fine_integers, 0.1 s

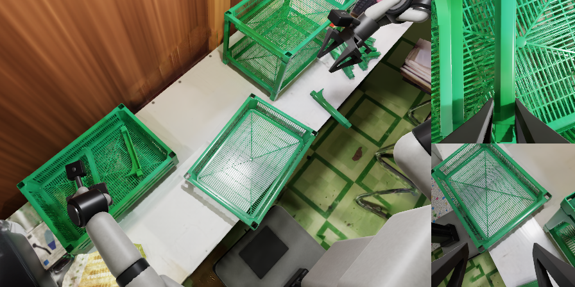R 372 -371 286, 16 66 -73, 87 -44 -20, 63. L 580 327 85, 40 -15 -91, -33 -94 2, 20. Camera 216 195 861, 29 -27 -92, -68 -73 0
37224,-37050,28573,-21915,-12304,-6772,6340,57952,32719,8453,29432,-4914,6515,1965

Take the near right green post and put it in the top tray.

36699,-38037,28375,-22247,-12187,-6487,6541,57857,32946,7371,29487,-4857,6500,0
